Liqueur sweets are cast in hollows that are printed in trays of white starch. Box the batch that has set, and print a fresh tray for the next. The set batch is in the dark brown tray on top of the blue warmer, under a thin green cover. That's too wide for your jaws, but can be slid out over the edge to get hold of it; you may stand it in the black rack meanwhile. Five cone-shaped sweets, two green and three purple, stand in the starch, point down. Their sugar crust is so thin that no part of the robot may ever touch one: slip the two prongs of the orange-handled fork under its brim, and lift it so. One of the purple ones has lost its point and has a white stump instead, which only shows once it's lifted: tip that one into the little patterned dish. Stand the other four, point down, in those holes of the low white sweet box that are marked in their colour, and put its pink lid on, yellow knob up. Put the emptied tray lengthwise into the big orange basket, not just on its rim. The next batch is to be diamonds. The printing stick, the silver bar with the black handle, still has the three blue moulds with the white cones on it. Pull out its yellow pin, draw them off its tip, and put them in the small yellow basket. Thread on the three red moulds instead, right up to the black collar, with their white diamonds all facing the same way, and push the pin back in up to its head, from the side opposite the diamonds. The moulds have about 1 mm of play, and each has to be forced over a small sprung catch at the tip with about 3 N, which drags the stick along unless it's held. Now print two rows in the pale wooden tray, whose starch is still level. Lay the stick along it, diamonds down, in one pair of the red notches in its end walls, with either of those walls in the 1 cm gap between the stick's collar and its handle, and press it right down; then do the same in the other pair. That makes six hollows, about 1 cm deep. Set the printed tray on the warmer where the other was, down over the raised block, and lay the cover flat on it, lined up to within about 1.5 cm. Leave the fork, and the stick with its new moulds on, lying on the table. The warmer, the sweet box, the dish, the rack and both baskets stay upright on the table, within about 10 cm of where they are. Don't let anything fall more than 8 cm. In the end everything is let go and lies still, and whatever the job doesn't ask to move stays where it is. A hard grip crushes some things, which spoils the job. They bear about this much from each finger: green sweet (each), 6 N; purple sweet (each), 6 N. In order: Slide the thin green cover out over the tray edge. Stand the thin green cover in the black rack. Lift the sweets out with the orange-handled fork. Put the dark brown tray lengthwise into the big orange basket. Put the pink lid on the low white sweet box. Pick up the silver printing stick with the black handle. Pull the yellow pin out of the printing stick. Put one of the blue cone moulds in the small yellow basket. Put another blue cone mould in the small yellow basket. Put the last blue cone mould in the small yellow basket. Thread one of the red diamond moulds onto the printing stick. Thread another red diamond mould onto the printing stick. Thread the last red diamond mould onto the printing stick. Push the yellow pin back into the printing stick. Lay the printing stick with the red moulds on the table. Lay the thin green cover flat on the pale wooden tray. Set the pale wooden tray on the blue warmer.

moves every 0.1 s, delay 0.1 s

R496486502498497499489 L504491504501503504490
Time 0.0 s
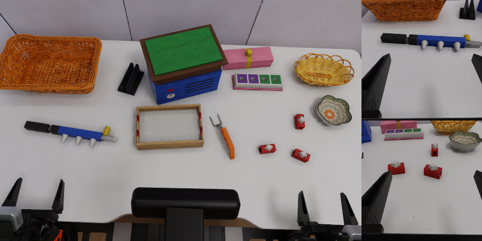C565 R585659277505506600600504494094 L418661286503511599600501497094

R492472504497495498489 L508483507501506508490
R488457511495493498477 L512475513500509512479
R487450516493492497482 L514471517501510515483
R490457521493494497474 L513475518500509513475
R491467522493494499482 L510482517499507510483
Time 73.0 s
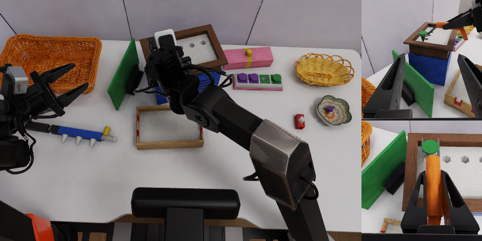C565 R490634358476543587596498527016 L445629339581493558558499418060

R499503499
R499505499
R499502499
hold
hold
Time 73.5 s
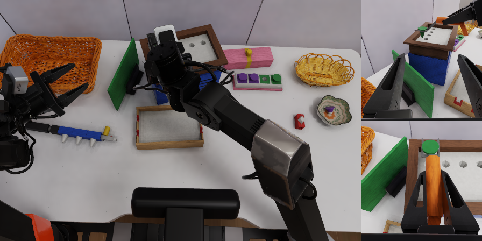C565 R490634358476543587596498527016 L445629339581493558558499418060

hold
R512495503500501500490 L505502504499496501491
R524489506500503500490 L511503509497492502491
R534483509501504501490 L517501510495491501486
R537479509501505501490 L517499510496490501490
R534480507501504501490 L516499509496491502495
R533481507501504501490 L516500509496491502500
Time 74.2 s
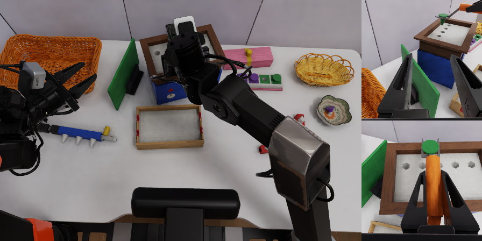C565 R502630361480544588597498523016 L449632345570500571571495430043

R535482507501505501490 L516500511496490502500
R533483507500504501490 L516501510496491502500
R535489505500504501490 L517502511495491502500
R538494504501505501490 L517502512495489501500
R533497502501504500490 L516502510496491501500
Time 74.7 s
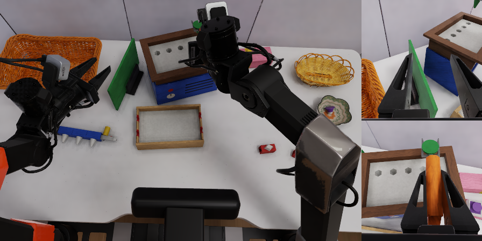C565 R518625364486544589599499516016 L455634351554510583584492446042

R532501500501504500490 L516503511495492501500
R534505499501504501490 L516505513494490501500
R535508498501504501490 L517504512495491502500
R536508498501504501490 L517505512494491502500
R536508497501504501490 L517505513494490501500
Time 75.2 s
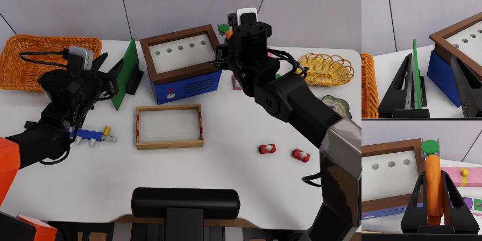C565 R534628364492544589600499510016 L462635357537518591593491464042

R535507498501504500490 L517504513495491501500
R535507498501504500490 L517506513495491502500
R536508498501504501490 L517506514494490502500
R535509498501504501490 L517506512494491502500
R534510497501504500490 L517506512494490502500
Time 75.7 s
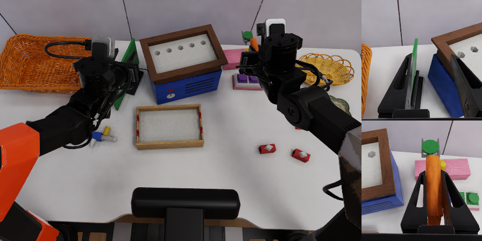C565 R552635363498544590600499503016 L469637364517529594598491485042

R534512497501504500490 L518507513494489502500
R530511497500504500490 L518507511495491502500
R523518494 L515508507494491502500
R517526491 L513507503494489503500
R514528490 L513505502495491502500
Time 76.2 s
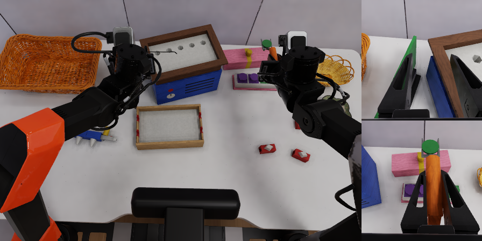C565 R563642361502544590600499499016 L474639367499538593600493504042

R511528491500501500490 L513506501495492502500
R508525492 L509506500495491502500
R507525492 L510505499496493502500
R506522493 L509505499497495502500
R504515496 L506504500498497501500
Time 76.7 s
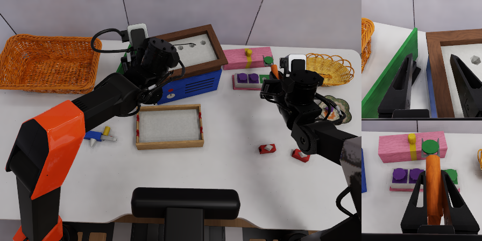C565 R568654357502543590600499498016 L477641367484544588598496520042

R504511497 L505503500498497501500
R504509497 L504502499498496501500
R504510497 L506502499498497501500
R503509498 L505502500
R502508498 L504502500499498501500
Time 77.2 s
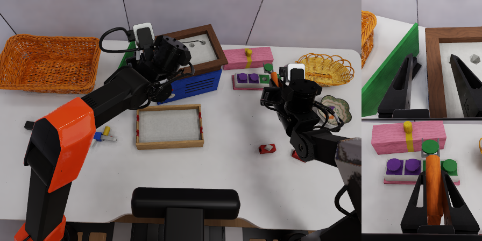C565 R569660355502544590600499498016 L479642367478547586597498525042

R502507498 L503502499
R503508498 L505502499499498501500
R503506499 L504501499
R502503499 L504501500
L502501500
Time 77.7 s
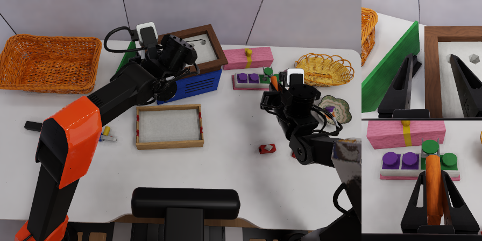C565 R570663354502544590600499498016 L480643367475548584596500529042

hold
hold
hold
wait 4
R499504499 L501505498501501499494
R498507498501500499490 L502511496502502499494
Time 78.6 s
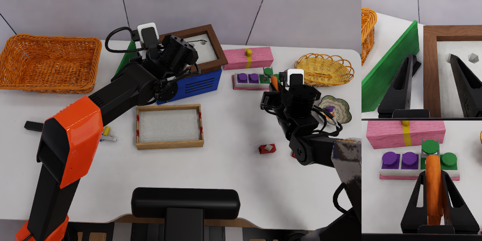C565 R570663354502543590600499498016 L480643367475548584596499529041

R498515498 L499515496
R499522499 L497514498
R499522499 L497508500
R499519499 L498503500
R499511499 L498499500500500499463
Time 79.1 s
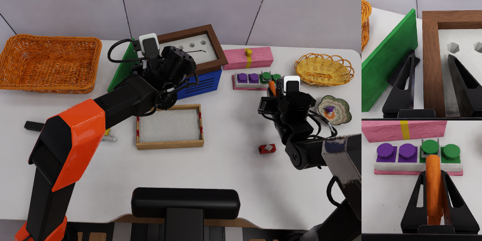C565 R570670354503542591600499498016 L480649366476547585596499527037

R499505499 L498499500500500499463
R499501500 L499499500500500500479
L499499500500500500482
L499499500500500499482
L499499500500500499482
R499499493 L501492500
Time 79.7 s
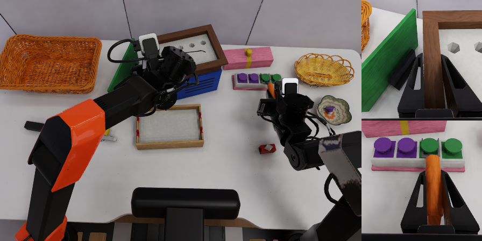C565 R570672354503543590600499498016 L480649366476547585596499527019

R499499486 L501485500
R499497476 L494476501501501500490
R500496469 L485469503
R500496479 L473471503503502499490
R500496492 L462474503504502499490
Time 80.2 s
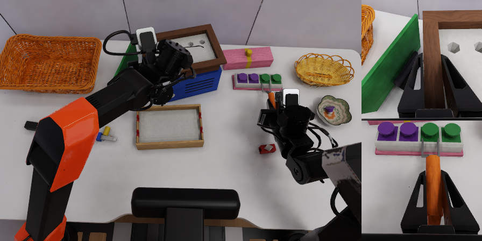C565 R570672345503544590600498498016 L478645366478549584597503523019

R500497499 L458477504504500497490
R496496496500498501490 L459476503505500497490
R493493492500495501490 L461476504506501496490
R491492490500493500490 L461476504506502496490
R495494493500496500490 L473477503506500497490
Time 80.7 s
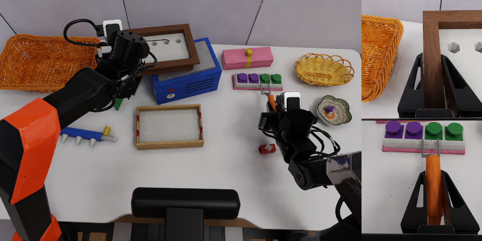C565 R568670342499543590600498502016 L459642368482551584598505518019

R492491491500494500490 L473477503506500497490
R487488486500491500490 L470478504505502497490
R486483484501489501490 L461478504505501497490
R491487489502493501490 L471478504506499498490
R491492494502494501490 L475478504506500498490
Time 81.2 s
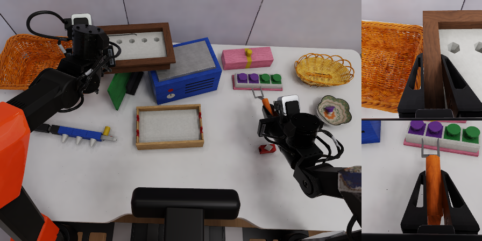C565 R563665337486543589599498516016 L444640369485551585599506515019

R485498496500490500490 L471479505506502498490
R482499496500489500490 L461479505506501498490
R489499498500494500490 L471480504506499498490
R487506503500493500490 L475483504506501498490
R481512508500490500490 L472488505506503499490
